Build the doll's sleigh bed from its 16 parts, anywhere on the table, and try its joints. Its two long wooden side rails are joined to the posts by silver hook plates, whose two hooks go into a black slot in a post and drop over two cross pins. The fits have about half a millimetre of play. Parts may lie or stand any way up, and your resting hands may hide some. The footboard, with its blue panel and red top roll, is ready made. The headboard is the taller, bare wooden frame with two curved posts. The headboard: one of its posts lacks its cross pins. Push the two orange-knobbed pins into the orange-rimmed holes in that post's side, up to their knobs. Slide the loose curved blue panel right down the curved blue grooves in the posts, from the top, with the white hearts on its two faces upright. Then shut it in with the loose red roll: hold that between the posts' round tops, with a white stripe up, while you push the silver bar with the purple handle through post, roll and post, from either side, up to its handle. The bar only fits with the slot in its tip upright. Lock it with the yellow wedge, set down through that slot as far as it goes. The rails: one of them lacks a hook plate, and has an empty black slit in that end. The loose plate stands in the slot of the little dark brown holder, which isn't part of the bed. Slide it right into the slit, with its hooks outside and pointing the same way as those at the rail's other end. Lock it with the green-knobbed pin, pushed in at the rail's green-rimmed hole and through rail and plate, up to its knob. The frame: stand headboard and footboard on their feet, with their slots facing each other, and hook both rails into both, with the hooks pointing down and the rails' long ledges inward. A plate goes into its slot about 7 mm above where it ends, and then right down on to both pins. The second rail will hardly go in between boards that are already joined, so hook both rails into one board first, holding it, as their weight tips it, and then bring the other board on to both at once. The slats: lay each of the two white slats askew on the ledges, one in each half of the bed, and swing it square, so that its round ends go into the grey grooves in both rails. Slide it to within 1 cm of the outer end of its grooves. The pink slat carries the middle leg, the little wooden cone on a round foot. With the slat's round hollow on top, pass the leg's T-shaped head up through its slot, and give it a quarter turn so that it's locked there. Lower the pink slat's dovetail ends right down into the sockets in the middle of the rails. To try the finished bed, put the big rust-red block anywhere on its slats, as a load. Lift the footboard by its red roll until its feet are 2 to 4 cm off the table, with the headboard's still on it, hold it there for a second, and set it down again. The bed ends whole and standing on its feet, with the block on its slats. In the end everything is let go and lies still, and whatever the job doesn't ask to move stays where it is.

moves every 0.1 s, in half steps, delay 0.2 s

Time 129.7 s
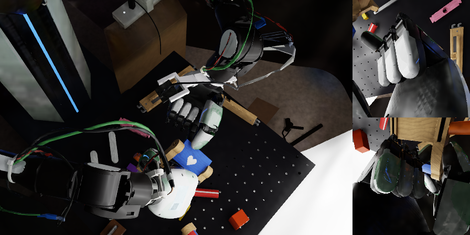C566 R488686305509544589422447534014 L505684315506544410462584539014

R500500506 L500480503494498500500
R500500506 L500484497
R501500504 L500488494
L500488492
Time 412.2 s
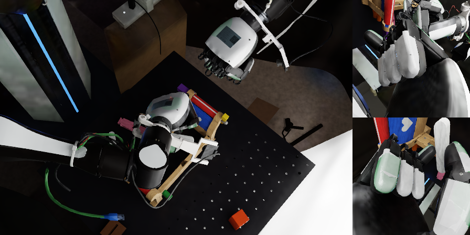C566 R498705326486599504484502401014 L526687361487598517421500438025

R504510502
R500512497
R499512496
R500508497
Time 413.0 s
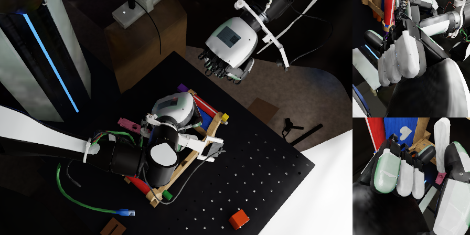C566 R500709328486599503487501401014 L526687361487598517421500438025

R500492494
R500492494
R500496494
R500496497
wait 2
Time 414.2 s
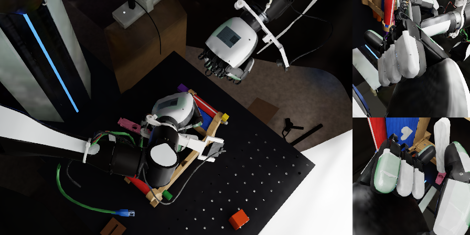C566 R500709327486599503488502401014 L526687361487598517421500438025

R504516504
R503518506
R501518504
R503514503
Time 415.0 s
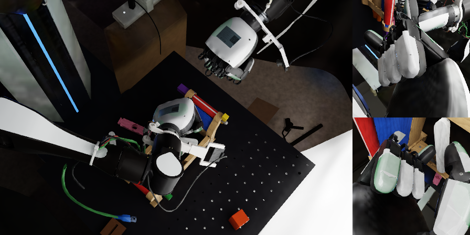C566 R500712326484599506489504401014 L526687361487598517421500438025

R501514501
R500506503
hold
hold
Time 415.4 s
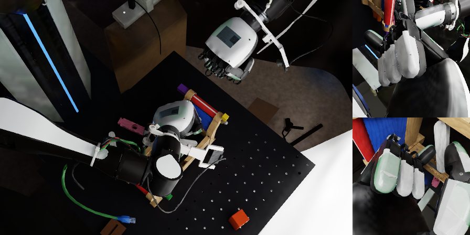C566 R500715326484599506488504401014 L526687361487598517421500438025

hold
R501502504
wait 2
R500498500497508500490
R501496499496516501490
R499498499494524500490
R493502493494530500490
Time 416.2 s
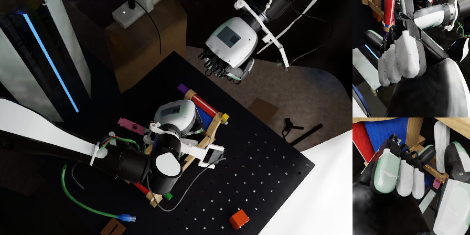C566 R500715327484598506485503401014 L526687361487598517421500438025

R493500490497534500490
R493498490497536500490
R496500490497538500490
R497498494499536499490
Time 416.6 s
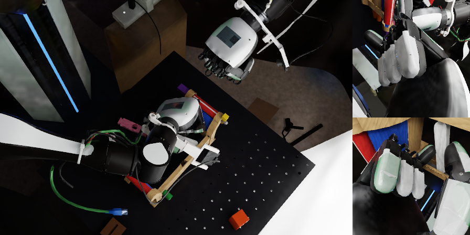C566 R501715328484599507465501406014 L526687361487598517421500438025

R496498496500534500490
R494498494500534500490
R497498494499526499490
R497498497499520499490
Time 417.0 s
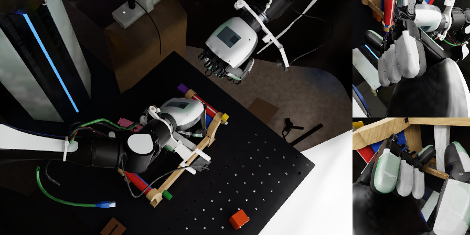C566 R501715327486599510443500418014 L526687361487598517421500438025

R497500497499512499490
hold
hold
hold
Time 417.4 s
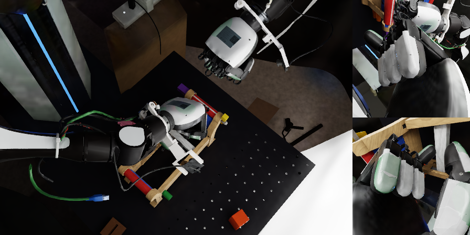C566 R501715327488599511434500425014 L526687361487598517421500438025

hold
R499498499501500501514
R499500499501500501509
R499500499500500500506
hold
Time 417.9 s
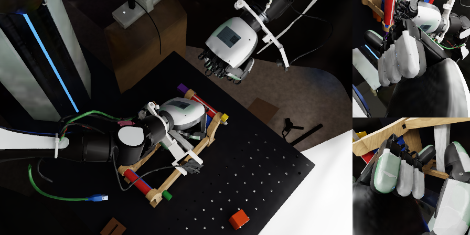C566 R500715327488599511434500425015 L526687361487598517421500438025

hold
hold
R501500501506500494500
R501500501512500489500
R499502499519500485500
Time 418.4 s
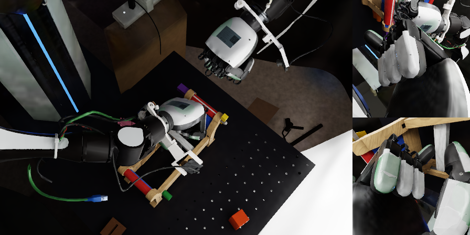C566 R501714327489599512434502425015 L526687361487598517421500438025

R497504497524500482500
R497506497523502484500
R499510499520502486500
R500510503514500489500
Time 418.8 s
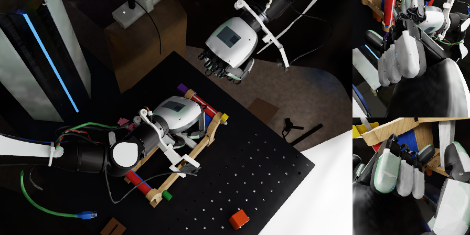C566 R502713329502597526436521426015 L526687361487598517421500438025

R501508504513500490500
R504506504514500489500
R501506504510500493500
R499508501
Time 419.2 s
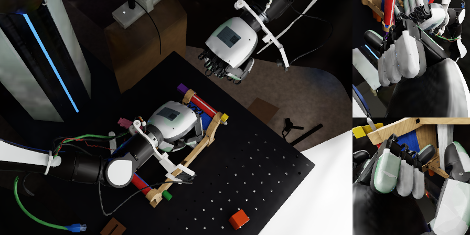C566 R503713329511592536438535430015 L526687361487598517421500438025

R497510503
R497510503
R497510503
R497510503
R497508503
R497508503
R497508503
R499508501
R499508501
R499508501
R497508503
R497508503
R497508503
R497508503
R494488500
R494468497500500500500
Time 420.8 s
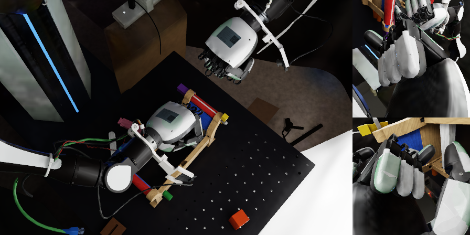C566 R503712329514591539440539431015 L526687361487598517421500438025

R487452495
R485442493497498494500
R473448495489496491519
R458462502480496491519
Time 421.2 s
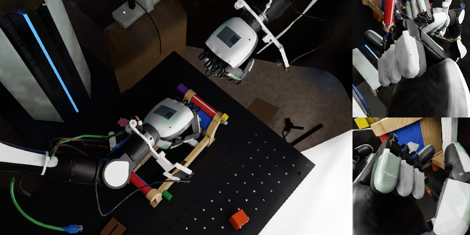C566 R501710331511591539439538430015 L526687361487598517421500438025

R442478514472492491516
R430488520469490491510
R449488513480494494508
R447496511480496494506
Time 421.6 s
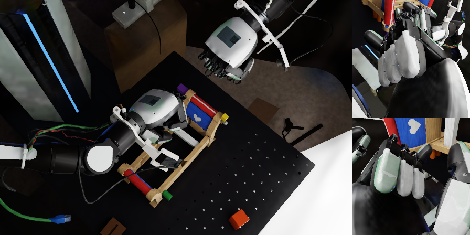C566 R493706333514596525445529422027 L526687361487598517421500438025

R443506513472494491505
R450506514480494494505
R447508520480492494505
R447512514475494491505
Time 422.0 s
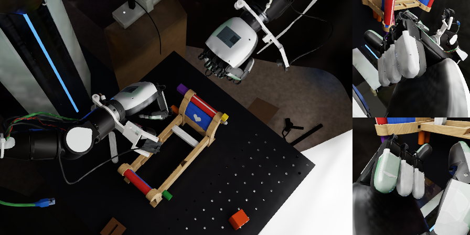C566 R483708336517598510450517415029 L526687361487598517421500438025

R452512513480494494505
R457512513487496498505
R469512508486496497505
R473512506489498497505
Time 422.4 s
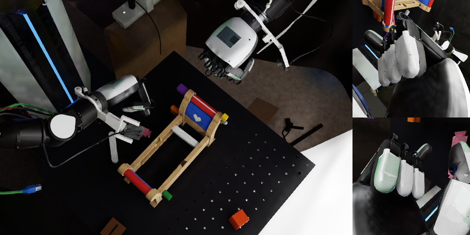C566 R474712339521598497455507411029 L526687361487598517421500438025

R477510508493498498500
R487510504
R497508500
R501508499499500499500
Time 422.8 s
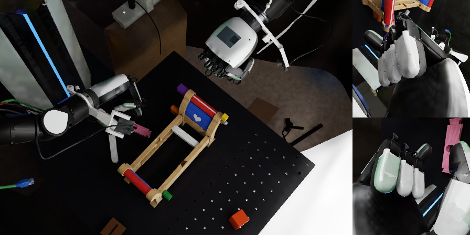C566 R469716340523597490456501410029 L526687361487598517421500438025

R504508499
R504508499
R504508499
R504504499
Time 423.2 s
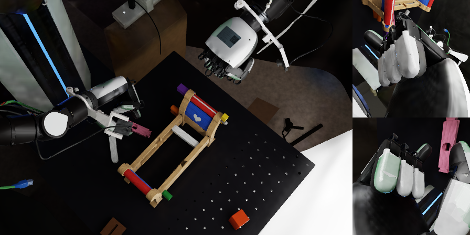C566 R468718340523597489456500410029 L526687361487598517421500438025

R504498499
R506492500
R507490499
R507490499
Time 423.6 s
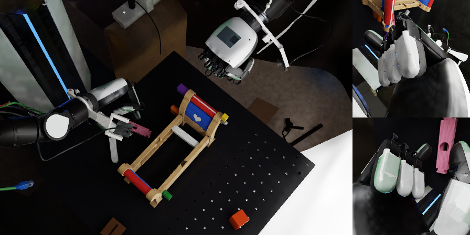C566 R468720340522597489456500410029 L526687361487598517421500438025

R507490499
R504494499
R503496500
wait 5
R500510500
R500518500
R500522500
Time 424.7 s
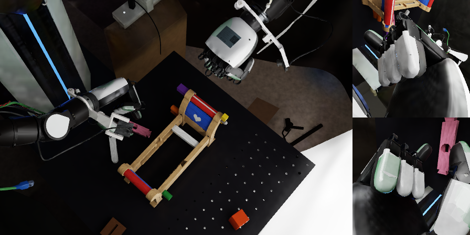C566 R469719340523597489456500410029 L526687361487598517421500438025

R499522501
R500520503
R499518501
R499514501500498500496
